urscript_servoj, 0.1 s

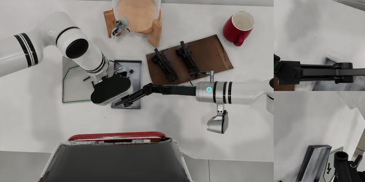R joints 20 93 -130 -53 140 56 -234, 322 -61 115, 20 89 -41, -32 46 83, 30. L joints -67 -99 148 63 -84 -57 106, 340 35 69, 0 -24 -97, -37 90 -22, 10. Camera 105 -15 796, 29 0 -96, -1 -100 0
servoj([0.3539, 1.6209, -2.2737, -0.9313, 2.4455, 0.9774, -4.0858]) # right
rq_move(132) # right
servoj([-1.1669, -1.7243, 2.5756, 1.0995, -1.4655, -1.0011, 1.8431]) # left
rq_move(215) # left

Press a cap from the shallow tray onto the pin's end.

rq_move(255) # right
servoj([-1.1712, -1.7177, 2.5726, 1.1129, -1.4666, -1.0102, 1.8309]) # left
rq_move(255) # left
